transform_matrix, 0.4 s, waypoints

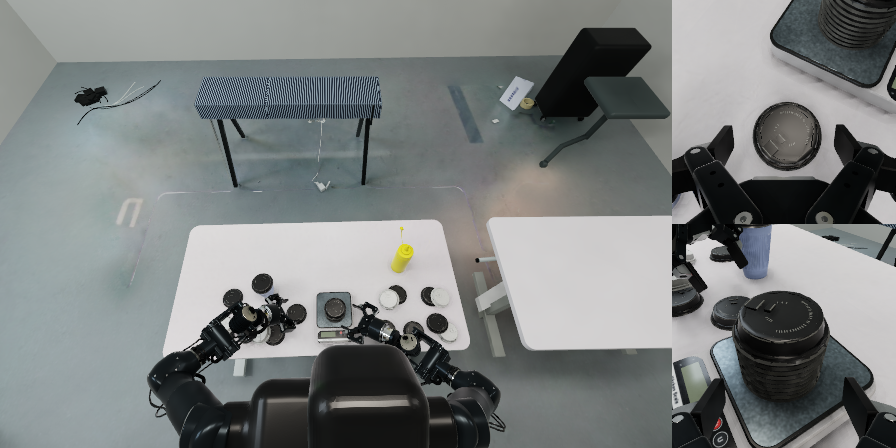R 321 -53 76, 47 77 -44, 86 -51 2, 87. L 346 159 64, 30 -50 -81, -87 -50 -1, 87. Camera 56 4 1252, 49 -1 -87, -2 -100 1
right matrix: 0.210 0.859 0.467 0.321 0.384 -0.512 0.768 -0.053 0.899 0.018 -0.438 0.076; gripper: 0.087
left matrix: 0.401 -0.866 0.300 0.346 -0.709 -0.500 -0.497 0.159 0.580 -0.013 -0.815 0.064; gripper: 0.087

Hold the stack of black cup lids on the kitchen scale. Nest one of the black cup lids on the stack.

right matrix: 0.212 0.860 0.463 0.321 0.385 -0.509 0.770 -0.047 0.898 0.015 -0.439 0.070
left matrix: 0.403 -0.866 0.295 0.345 -0.709 -0.500 -0.498 0.155 0.579 -0.009 -0.815 0.057
